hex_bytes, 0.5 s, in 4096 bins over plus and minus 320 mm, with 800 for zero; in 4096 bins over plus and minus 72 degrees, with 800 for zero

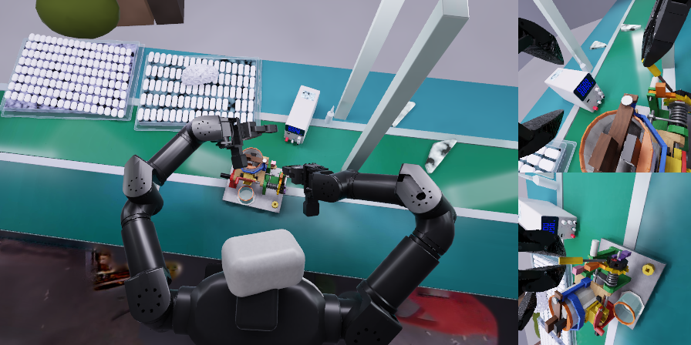R 106 1185 441, -30 82 48, -95 -24 -19, 13. L 36 1157 578, 64 70 33, -76 64 10, 75. Camera 1389, 0 94 34, 100 0 0

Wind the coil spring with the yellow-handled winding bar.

7DC7FE81E88186F874FFF8008008008008008002E8
